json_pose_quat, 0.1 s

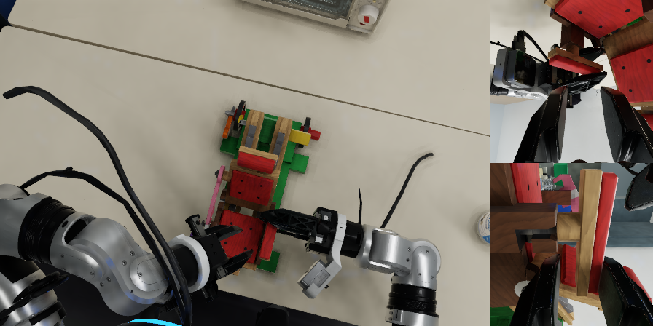R 245 -51 150, 3 100 0, 1 0 100, 25. L 198 -22 198, 45 -54 -71, 76 65 -1, 26. Camera 143 -40 808, 25 6 -97, 23 -97 0
{"right": {"position": [0.245, -0.051, 0.150], "rotation": [0.006, 0.017, 0.708, 0.706], "gripper": 0.025}, "left": {"position": [0.198, -0.022, 0.198], "rotation": [0.341, 0.387, 0.841, -0.162], "gripper": 0.026}}

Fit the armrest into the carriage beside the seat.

{"right": {"position": [0.249, -0.053, 0.156], "rotation": [0.015, 0.018, 0.702, 0.711]}, "left": {"rotation": [0.342, 0.387, 0.841, -0.161], "gripper": 0.027}}
